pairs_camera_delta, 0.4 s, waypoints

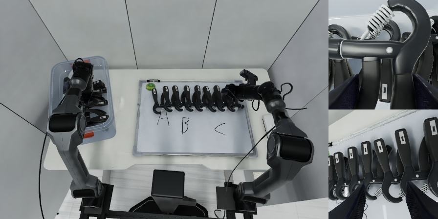R 295 -78 932, -39 -7 92, 86 34 39, 46. L -370 -63 965, -27 41 87, -14 -91 39, 58. Camera 961, -1 -47 -88

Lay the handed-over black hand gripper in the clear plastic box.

R: position x=+60 y=+8 z=+40 rotation rx=+0.5 ry=+9.5 rz=-10.8 | L: position x=-8 y=+32 z=+60 rotation rx=-5.9 ry=+1.1 rz=-0.2 grip=-41
